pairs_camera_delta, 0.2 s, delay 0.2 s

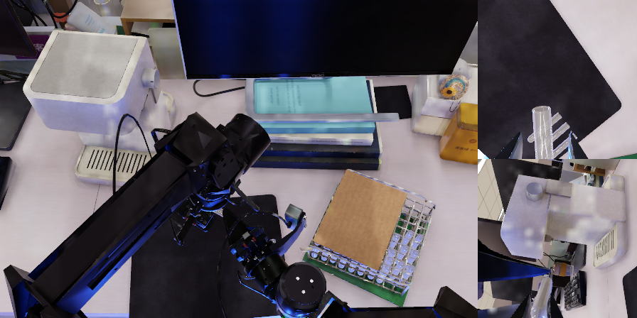R -17 96 767, -57 -70 43, 17 42 89, 10. L -52 75 774, -11 30 95, 53 -79 31, 29. Camera 866, -4 -54 -84

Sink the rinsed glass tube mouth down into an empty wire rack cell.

R: position x=+50 y=+3 z=-12 rotation rx=+2.4 ry=+5.7 rz=-13.2 grip=-5 | L: position x=-6 y=-2 z=+5 rotation rx=-0.1 ry=+1.2 rz=+2.5 grip=-1
